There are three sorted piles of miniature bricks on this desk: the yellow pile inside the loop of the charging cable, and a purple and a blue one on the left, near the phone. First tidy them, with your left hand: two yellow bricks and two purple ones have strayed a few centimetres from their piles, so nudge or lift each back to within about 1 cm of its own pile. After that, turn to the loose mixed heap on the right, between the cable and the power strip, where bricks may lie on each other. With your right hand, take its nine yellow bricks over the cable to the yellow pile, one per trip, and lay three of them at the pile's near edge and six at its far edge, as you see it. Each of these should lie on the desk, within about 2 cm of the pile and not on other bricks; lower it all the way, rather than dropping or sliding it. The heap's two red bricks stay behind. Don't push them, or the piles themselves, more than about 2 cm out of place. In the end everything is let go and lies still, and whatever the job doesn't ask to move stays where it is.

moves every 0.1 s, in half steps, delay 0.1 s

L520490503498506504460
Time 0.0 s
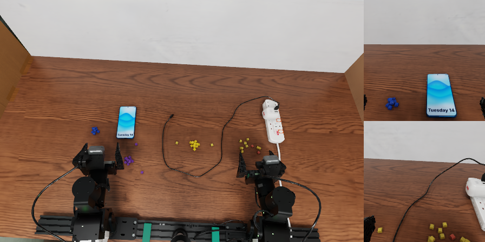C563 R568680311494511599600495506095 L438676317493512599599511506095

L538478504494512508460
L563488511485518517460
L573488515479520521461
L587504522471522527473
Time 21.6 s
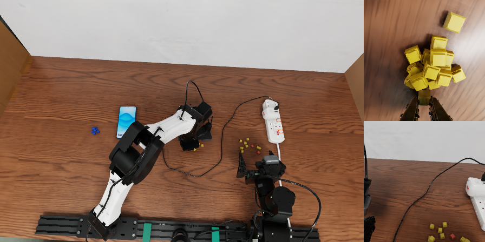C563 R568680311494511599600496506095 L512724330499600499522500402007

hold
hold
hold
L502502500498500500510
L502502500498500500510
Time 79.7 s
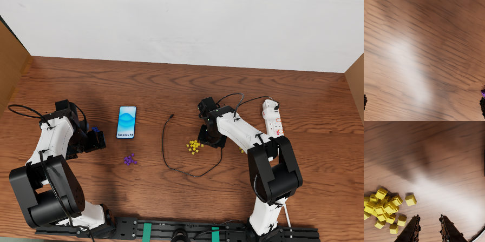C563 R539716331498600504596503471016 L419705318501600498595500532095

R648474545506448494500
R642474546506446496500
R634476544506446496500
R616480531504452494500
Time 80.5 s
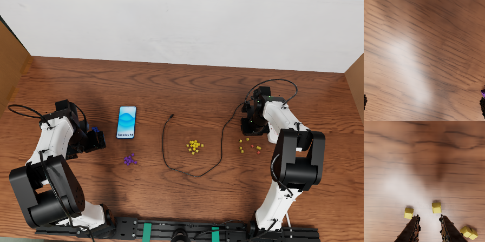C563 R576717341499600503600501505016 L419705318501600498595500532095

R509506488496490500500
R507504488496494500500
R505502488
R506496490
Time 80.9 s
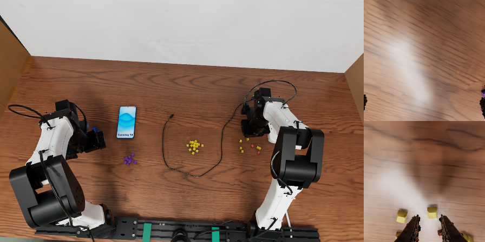C563 R577719340499600502600501509016 L419705318501600498595500532095

R506492490
R505492488
R505492488
R506492490
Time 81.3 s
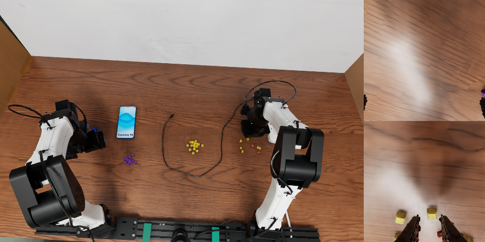C563 R577720340499600501600501509016 L419705318501600498595500532095

R504490494
R502488498
R500488500
R500486502
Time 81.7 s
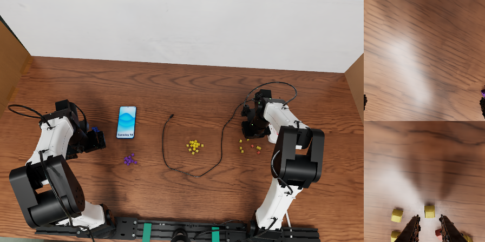C563 R577720339499600501600501510016 L419705318501600498595500532095

R500488502
R500490502
R500496500
hold
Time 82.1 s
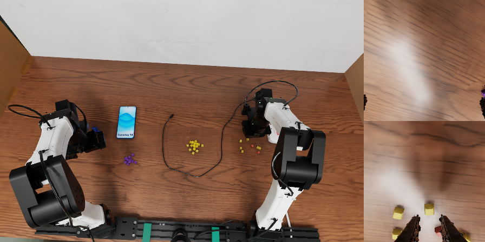C563 R577718340499600502600501510016 L419705318501600498595500532095

hold
hold
hold
hold
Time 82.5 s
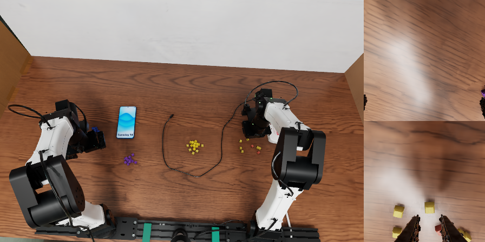C563 R577718339499600502600501510016 L419705318501600498595500532095

hold
R500510502498494500500
R500520502498488500500
R500524502496490500500
R500530500494494500500
R500532500494496500500
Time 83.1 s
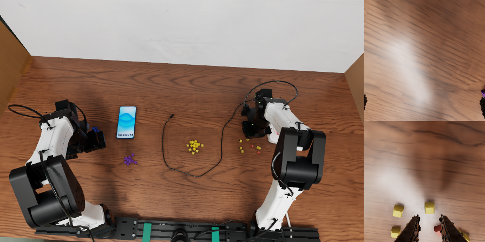C563 R577718339499600502599501513016 L419705318501600498595500532095

R500536500494498500500
R500534500494498500500
R500530498494498500500
R500528498494498500500
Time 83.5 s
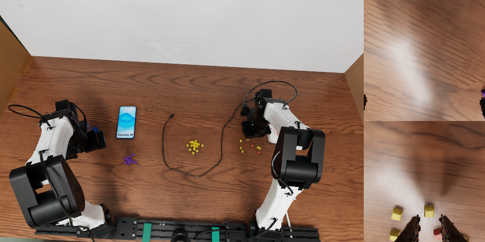C563 R577719340499600502599501514016 L419705318501600498595500532095

R500528498494500500500
R500528498494500500500
R500522498
R500512500
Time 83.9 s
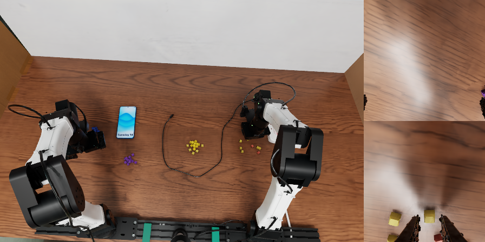C563 R577722339499600499599501514016 L419705318501600498595500532095

R500504502
hold
hold
hold
R500500502500500500490
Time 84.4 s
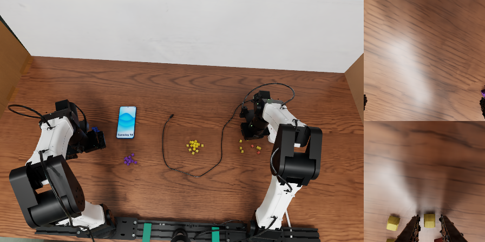C563 R577723339499600499599501514016 L419705318501600498595500532095

R498500502500500500490
hold
hold
hold
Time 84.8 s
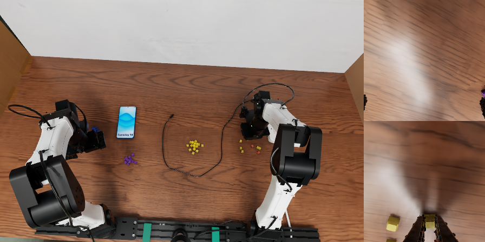C563 R577723339499600499599501514007 L419705318501600498595500532095

hold
R500472508508500500500
R501444514516500497500
R498432510516500497500
R498422504516500497500
R473422515518512499500
R447426530518526501500
R405438528514546505500
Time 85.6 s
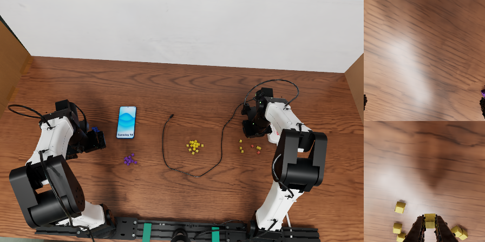C563 R575715340499600504599500511007 L419705318501600498595500532095

R373446522512564507500
R350466509506580508500
R342482503502594508500
R344484505502600510500
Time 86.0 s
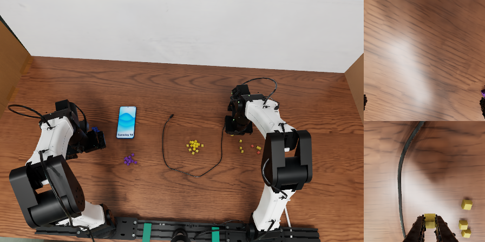C563 R552713340498600504599502483007 L419705318501600498595500532095

R348488505500602510500
R370494500500596508500
R384494501502586508500
R430506493498566504500
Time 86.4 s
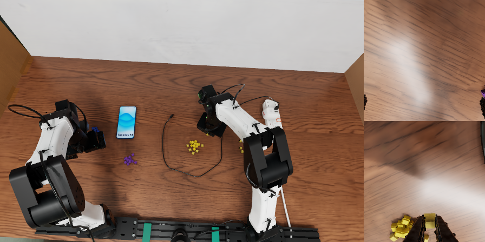C563 R528714339498600505583505445007 L419705318501600498595500532095

R467520485494546500500
R489520488494528498500
R496516492496516498500
R494510494498510498500
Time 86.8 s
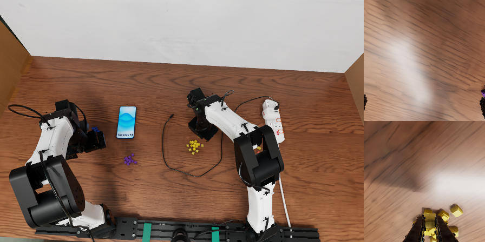C563 R525717338499600502572502431007 L419705318501600498595500532095

R494508494
R494504496
R494502496
R494502496
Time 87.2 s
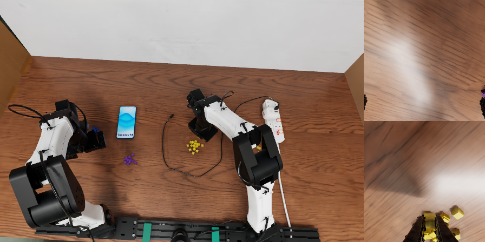C563 R525717337499600502571502429007 L419705318501600498595500532095

R494502496
R494502496
R494500496
hold
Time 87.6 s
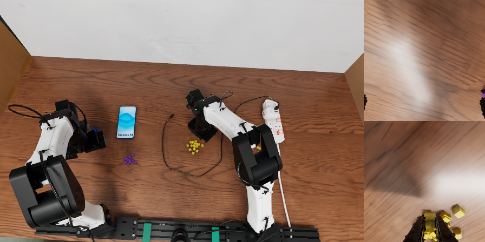C563 R524718337499600502571502429007 L419705318501600498595500532095

hold
hold
hold
R504514500
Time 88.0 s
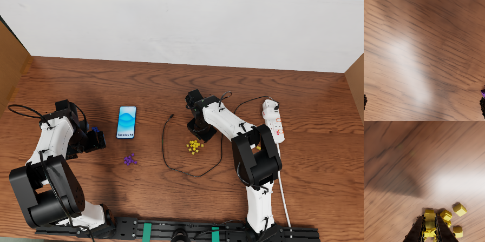C563 R523718337499600502570502429007 L419705318501600498595500532095

R504528502498502498500
R506532498494502496500
R506532494494502494500
R506520498
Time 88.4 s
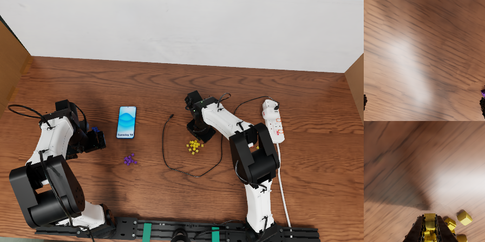C563 R523722337500600500570500428007 L419705318501600498595500532095

R504512500
R504508498
R504506496
R506506496
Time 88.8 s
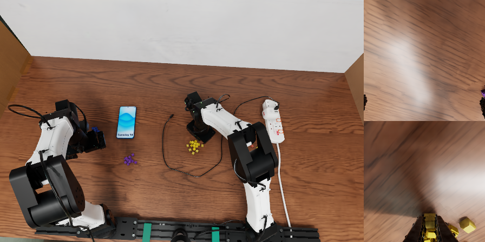C563 R523723337500600501569501428007 L419705318501600498595500532095

R504506496
R504506496
R502504498
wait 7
R502502498498500500510
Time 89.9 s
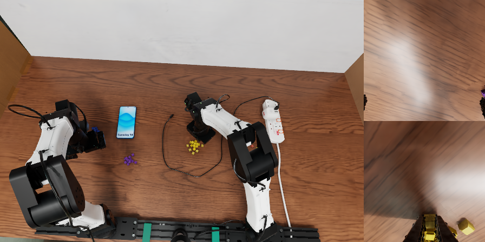C563 R524723337501600501570500428007 L419705318501600498595500532095

R502502498498500500510
R500502500498500500507
R496502504
R496502504
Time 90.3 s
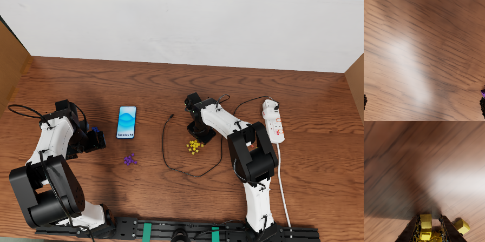C563 R524723336502600500570498428016 L419705318501600498595500532095

R496502504
R494472510506500506500
R491444514512498509500
R492434510512498509500
R494422508514500509500
R522422505514486509500
R552430502512472507500
R598444492510450504500
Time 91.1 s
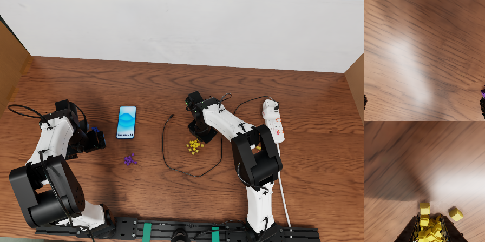C563 R527718335501600502573501431016 L419705318501600498595500532095

R634452488510434502500
R652456487512418499500
R654458487514408499500
R638462488514410499500
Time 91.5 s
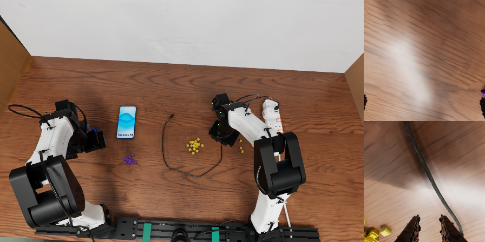C563 R552716331501600501589500455016 L419705318501600498595500532095

R622466490512414499500
R578486496508432500500
R542502500504450502500
R514502503504468504500
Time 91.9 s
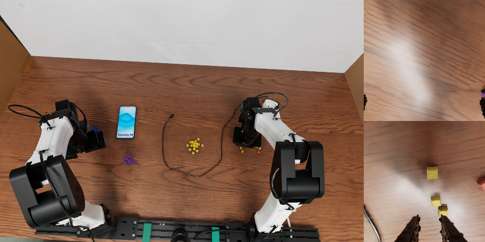C563 R568717328501600501599499485016 L419705318501600498595500532095

R508502508502482504500
R506500508502490504500
R504498510502496504500
R505492512504498504500
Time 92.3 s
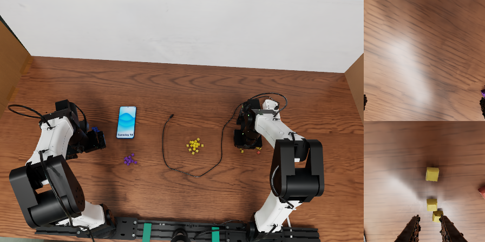C563 R568719327501600500600499492016 L419705318501600498595500532095

R505490512506498504500
R505488512506498504500
R505486512506498504500
R504486510506498504500
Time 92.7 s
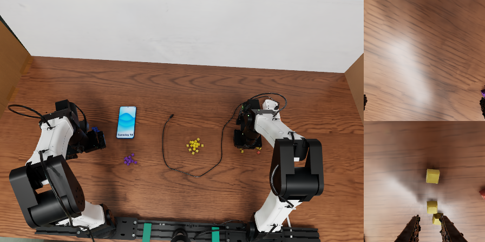C563 R568720328501600500600499492016 L419705318501600498595500532095

R502486510506500504500
R500486510506500504500
R498488510504500504500
R498488510
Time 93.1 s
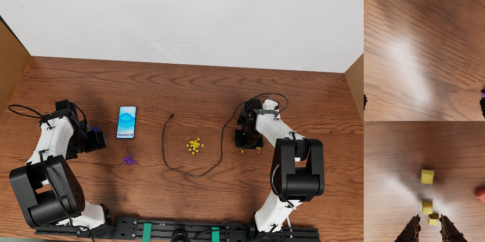C563 R569720328501600500600499493016 L419705318501600498595500532095

R496488510
R496488510
R496488510
R498488508
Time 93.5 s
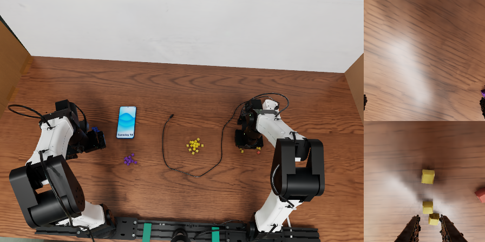C563 R569719328500600500600500493016 L419705318501600498595500532095

R500492506
R500496502
hold
hold
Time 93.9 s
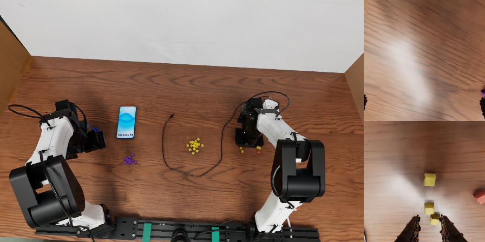C563 R569718329499600502600501493016 L419705318501600498595500532095

hold
R500510500498498500500
R500520500
R500526500496496500500
R500530498494496500500
R500534494492498500500
R500536494492498500500
R500532494492500500500
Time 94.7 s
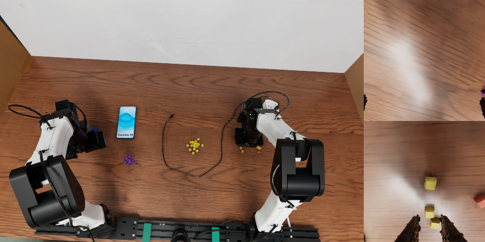C563 R569719330499600502600501494016 L419705318501600498595500532095

R500528492492500500500
R500526492492500500500
R500524494494500500500
R500524494494500500500
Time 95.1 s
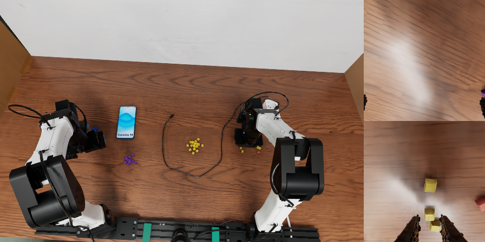C563 R569720330499600501600501494016 L419705318501600498595500532095

R500520494
R500512494
R500506496
R500504496
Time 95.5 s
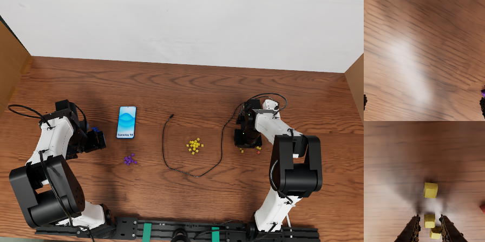C563 R569722330499600500600501494016 L419705318501600498595500532095

R500504496
R500504496
R500502496
R500502494
R500502494
R500502494
R500502496
R500502496
R500502496
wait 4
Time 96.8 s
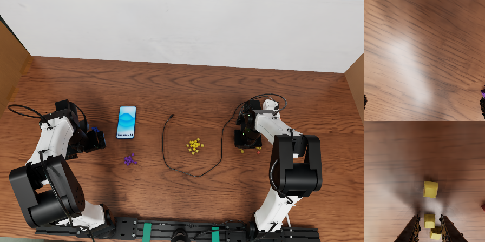C563 R569723329499600499600501494016 L419705318501600498595500532095

R500500500500500500490
R500500500500500500490
hold
hold
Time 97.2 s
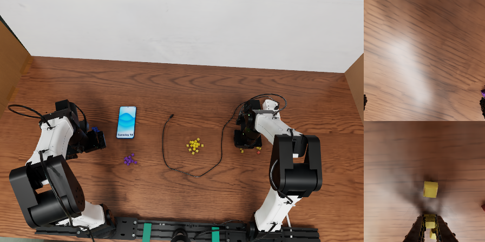C563 R569723329499600499600501494007 L419705318501600498595500532095

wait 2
R500474506508500500500
R499448514516498499500
R498436510516498499500
R498430504516500499500
R475444517512496499500
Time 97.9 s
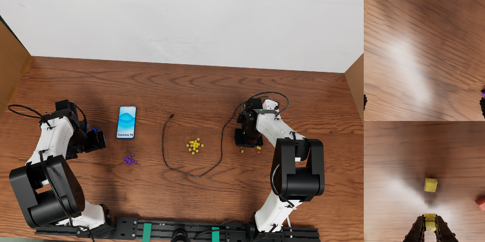C563 R569717329499600504600501494007 L419705318501600498595500532095

R449458534508492500500
R410466546508486502500
R378470554510482502500
R358482542504482502500
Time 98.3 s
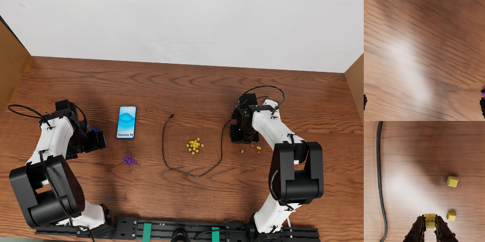C563 R558713334498600506600501503007 L419705318501600498595500532095

R350486539502482502500
R350486541504484502500
R352484539504484502500
R369488534504488502500
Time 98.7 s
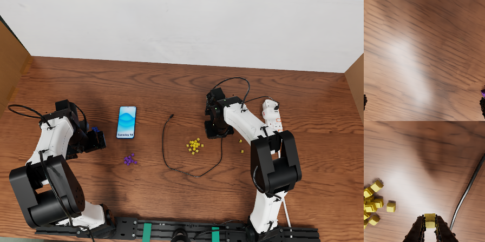C563 R534713338497600504598502518007 L419705318501600498595500532095

R385490531504490502500
R423496524504494502500
R451502518
R478512503500502498500
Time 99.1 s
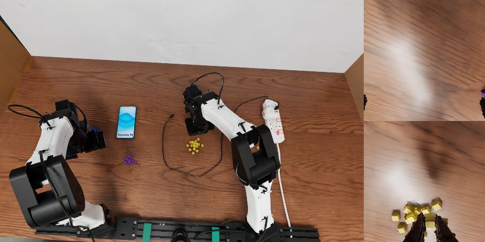C563 R521715341497600503597502524007 L419705318501600498595500532095

R490520492496502496500
R490516494
R488510497
R488506499
